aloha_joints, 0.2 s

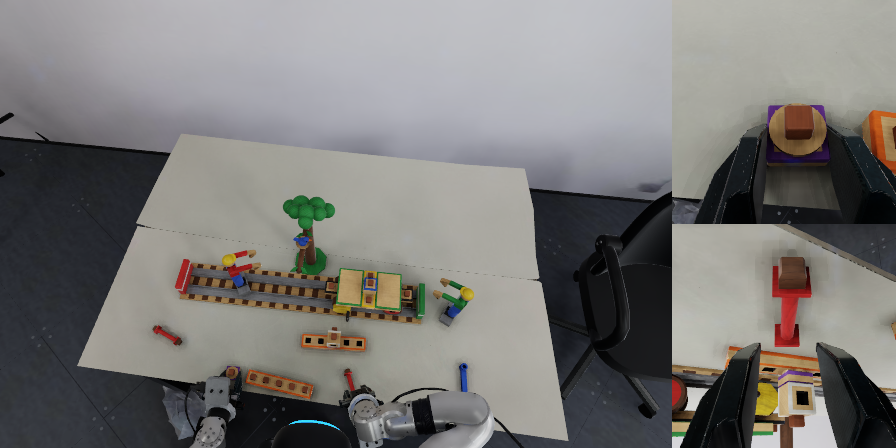R joints -83 -64 93 -56 -59 -1 70, 192 -68 50, 47 18 -86, -36 93 0, 31. L joints 32 47 -1 -35 -45 10 22, 207 229 11, 87 2 -49, 2 -100 1, 31. Camera 49 -21 1073, 49 3 -87, 9 -100 1
[0.556, 0.829, -0.013, -0.606, -0.791, 0.173, 0.382, 0.37, -1.443, -1.111, 1.629, -0.973, -1.023, -0.013, 1.230, 0.38]

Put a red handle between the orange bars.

[0.556, 0.829, -0.013, -0.606, -0.791, 0.173, 0.382, 0.00, -1.430, -1.103, 1.638, -0.978, -1.032, -0.008, 1.235, 0.36]
